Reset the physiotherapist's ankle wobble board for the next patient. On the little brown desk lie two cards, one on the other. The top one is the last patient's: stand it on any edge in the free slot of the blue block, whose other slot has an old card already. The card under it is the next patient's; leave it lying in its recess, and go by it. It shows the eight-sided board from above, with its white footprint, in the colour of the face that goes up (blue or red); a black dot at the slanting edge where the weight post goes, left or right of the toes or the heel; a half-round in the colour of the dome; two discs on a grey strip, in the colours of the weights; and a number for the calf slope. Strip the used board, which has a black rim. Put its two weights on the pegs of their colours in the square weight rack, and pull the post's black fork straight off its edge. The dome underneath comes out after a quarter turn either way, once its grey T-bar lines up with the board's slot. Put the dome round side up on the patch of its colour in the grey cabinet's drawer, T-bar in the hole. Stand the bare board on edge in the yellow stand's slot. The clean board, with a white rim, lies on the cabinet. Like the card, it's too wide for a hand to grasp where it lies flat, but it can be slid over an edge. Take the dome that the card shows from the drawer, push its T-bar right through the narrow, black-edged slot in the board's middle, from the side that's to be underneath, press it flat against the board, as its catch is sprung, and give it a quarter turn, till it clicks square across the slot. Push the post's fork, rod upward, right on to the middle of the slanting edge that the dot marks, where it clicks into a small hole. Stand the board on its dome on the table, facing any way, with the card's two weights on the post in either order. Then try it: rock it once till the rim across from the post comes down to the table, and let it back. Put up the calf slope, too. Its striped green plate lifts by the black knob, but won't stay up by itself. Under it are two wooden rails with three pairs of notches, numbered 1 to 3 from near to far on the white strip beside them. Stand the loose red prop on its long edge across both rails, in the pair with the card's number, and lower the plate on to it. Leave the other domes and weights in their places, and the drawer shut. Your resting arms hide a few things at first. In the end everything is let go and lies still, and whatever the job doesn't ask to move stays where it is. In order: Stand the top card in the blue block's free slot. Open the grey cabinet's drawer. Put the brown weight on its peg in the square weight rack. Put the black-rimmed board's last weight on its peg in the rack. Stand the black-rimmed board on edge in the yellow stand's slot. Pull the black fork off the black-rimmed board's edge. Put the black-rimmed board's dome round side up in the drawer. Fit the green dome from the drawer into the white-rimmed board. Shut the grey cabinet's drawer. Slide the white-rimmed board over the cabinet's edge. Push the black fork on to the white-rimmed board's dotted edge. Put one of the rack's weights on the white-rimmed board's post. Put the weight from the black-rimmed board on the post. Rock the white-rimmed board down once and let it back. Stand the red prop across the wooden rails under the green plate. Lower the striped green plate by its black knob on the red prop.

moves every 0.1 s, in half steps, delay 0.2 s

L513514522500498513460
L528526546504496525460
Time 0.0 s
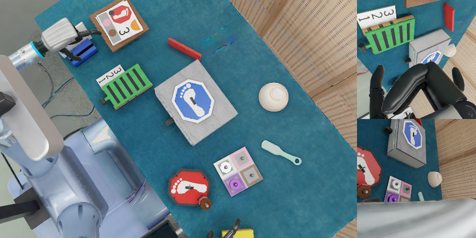C580 R534735212511556582556428541106e487684142 L425749354570569481566449555106e347683336

L547536570504496538478
L555548584502494547500
L562550591503496550500
L564552591502498551500
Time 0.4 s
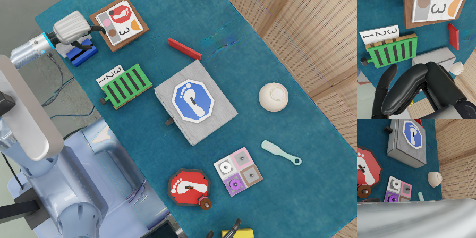C580 R534735212511556582556428541106e487684142 L430756365553583485574463556063e355677340

L564550595500500553500
L566548592497500550500
L562546584497502548500
L560548570495502544500
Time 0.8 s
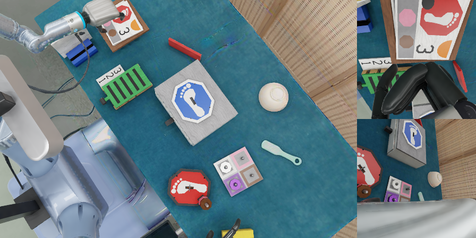C580 R534735212511556582556428541106e487684142 L441768385518598488582492557063e376670346

L546538549495502534500
L537528530495504524500
L516518512496502512500
L506508499
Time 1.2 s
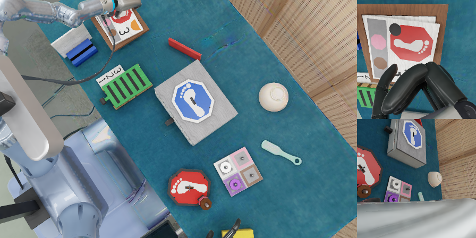C580 R534735212511556582556428541106e487684142 L451775400491599486581516556063e397670345

L500504497
hold
hold
L500508497
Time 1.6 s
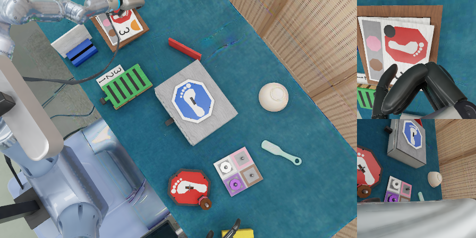C580 R534735212511556582556428541106e487684142 L452777401487598485581519556063e401672345

L500512497
L498510499
L499510502
L499512502499500502500
L500510500
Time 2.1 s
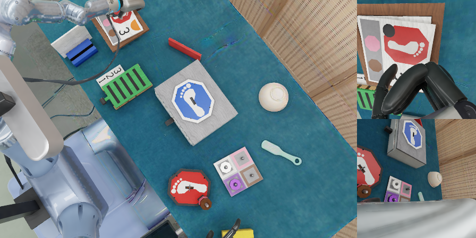C580 R534735212511556582556428541106e487684142 L452778400487598485581519555063e401673345

L500510500
L500514500
L498512499
L501512498
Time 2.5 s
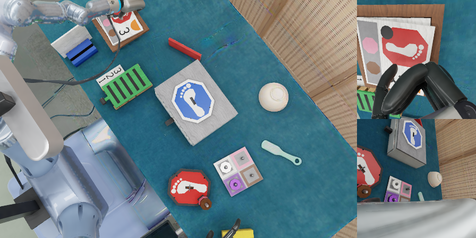C580 R534735212511556582556428541106e487684142 L452781401486598484581520555063e402675345

L503512500
L501510498
L500500500
L500500500
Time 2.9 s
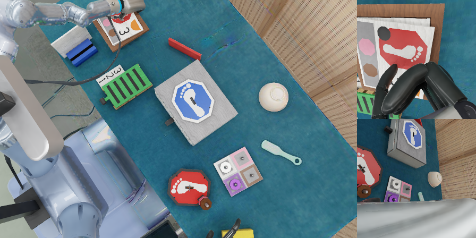C580 R534735212511556582556428541106e487684142 L452782401486598485581520555061e402677345

L498498499
hold
hold
hold
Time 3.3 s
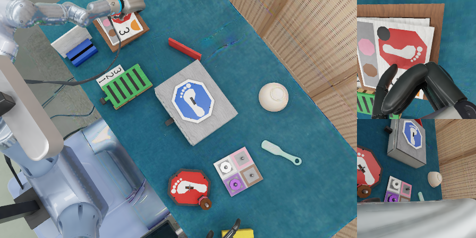C580 R534735212511556582556428541106e487684142 L452782401486598484581520555061e402677345

hold
L489498492
L479496484
L460496477
L448498473
L444500471
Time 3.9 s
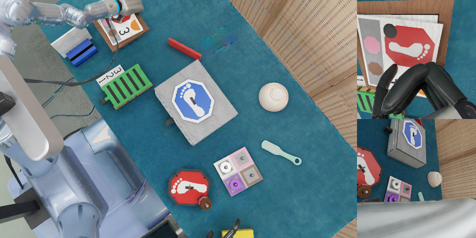C580 R534735212511556582556428541106e487684142 L450782397486598484581520555061e400675345

L448498473
L463494482
L476490492
L493478500
